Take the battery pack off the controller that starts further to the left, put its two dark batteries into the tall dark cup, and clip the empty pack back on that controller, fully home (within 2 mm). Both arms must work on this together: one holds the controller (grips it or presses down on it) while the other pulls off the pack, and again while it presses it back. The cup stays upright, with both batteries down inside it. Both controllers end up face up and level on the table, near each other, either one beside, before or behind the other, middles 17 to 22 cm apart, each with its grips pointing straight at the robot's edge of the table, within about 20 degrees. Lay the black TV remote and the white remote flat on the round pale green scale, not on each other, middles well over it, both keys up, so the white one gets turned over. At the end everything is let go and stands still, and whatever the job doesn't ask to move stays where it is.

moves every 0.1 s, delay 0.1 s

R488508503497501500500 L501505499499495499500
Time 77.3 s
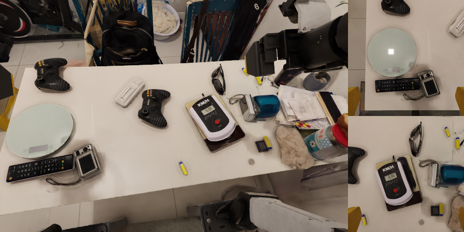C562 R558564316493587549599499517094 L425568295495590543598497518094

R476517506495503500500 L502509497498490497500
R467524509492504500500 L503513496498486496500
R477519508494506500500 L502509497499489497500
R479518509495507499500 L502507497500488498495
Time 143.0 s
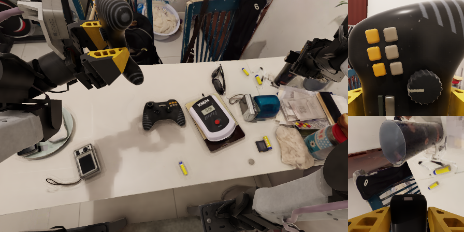C562 R612593351528569567470572438035 L484557318589478540537486408071

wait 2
R514501505500502498500
R529502509499504495500
R540504511498505493500
R532504507497504494500
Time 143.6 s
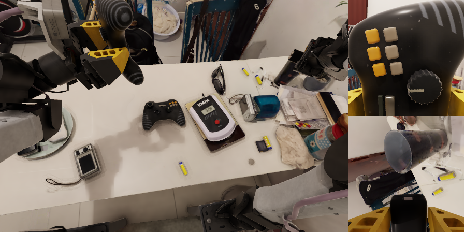C562 R618593353532568566469573439035 L484557318589478540537486408071

R532502507497503493500
R534500509497503492500
R540502510496504491500
R531505506496503493500
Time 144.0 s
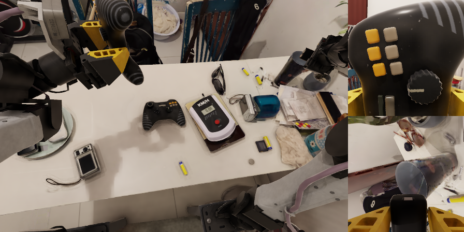C562 R630594357539567563470574440035 L484557318589478540537486408071

R530505506495503492500
R529503507496503492500
R529502507496503492500
R526504504495503493500
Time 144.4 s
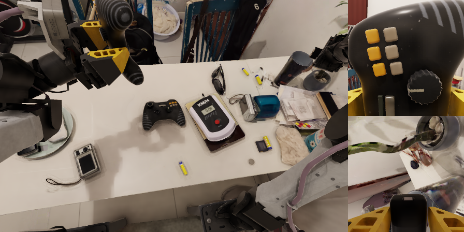C562 R641595360547566559472574439035 L484557318589478540537486408071

R518503502496502495500
R509502501493501489500
R502501501490500483500
R498500501487499478500
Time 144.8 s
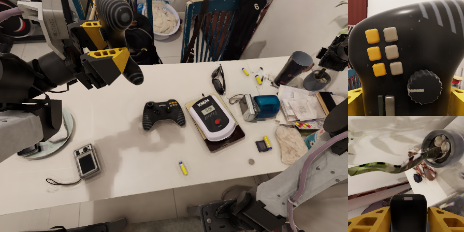C562 R647594361555563555475575438035 L484557318589478540537486408071

R491505501484499476500
R485511500481498476500
R485509497480499476500
R487506495480500476500
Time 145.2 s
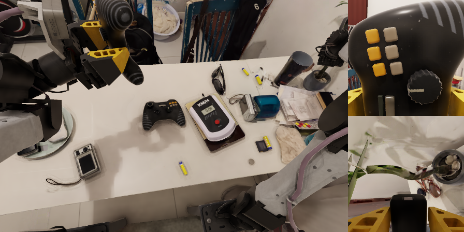C562 R647593364569553550493573432035 L484557318589478540537486408071

R488503495481500476500
R490504494484500482500
R488505494484500482500
R488504495484500481500
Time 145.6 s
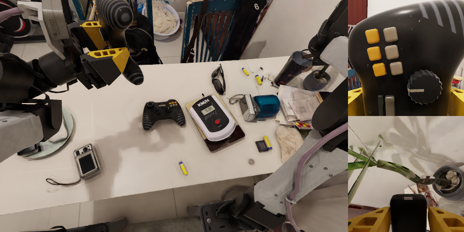C562 R645591365580542544508564424035 L484557318589478540537486408071

R487507495484500485500
R487510494486500491500
R490512494489500496500
R491513495492499498500
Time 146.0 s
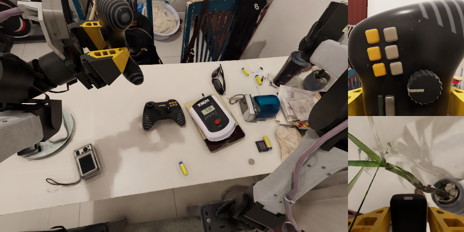C562 R644590365586533539516556419035 L484557318589478540537486408071

R490513497493498499500
R490513498494498500500
R491508500496498500500
R494502500
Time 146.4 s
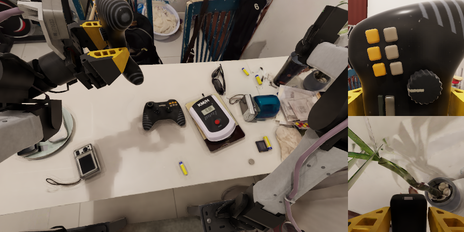C562 R642592364586534538517552416035 L484557318589478540537486408071

R497501499
R499498499
R500496499
R500496500
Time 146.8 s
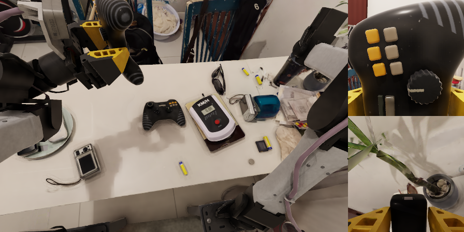C562 R641594364586535538517550415035 L484557318589478540537486408071

R500496500
R500496500
R500496500
R500496500
R500496500
R500496500
R500496500
R500496500
R500496500
R500498500
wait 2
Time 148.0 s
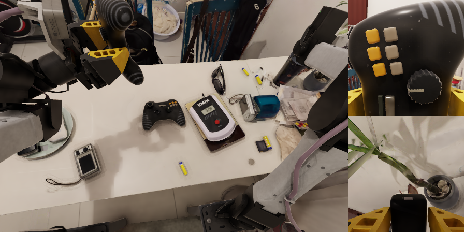C562 R641593364586535538517550415035 L484557318589478540537486408071

hold
R503489498504500508500
R506479497507500515500
R502466499514496516500
R498456500520493515500
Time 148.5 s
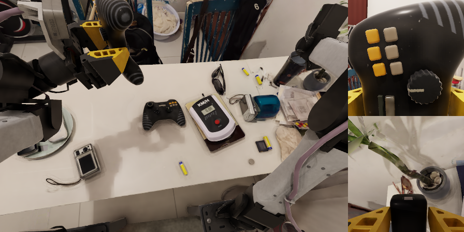C562 R640594363581545538513548413035 L484557318589478540537486408071

R486463496517487512500
R474474496514481510500
R465488494510476509500
R462498493507474509500
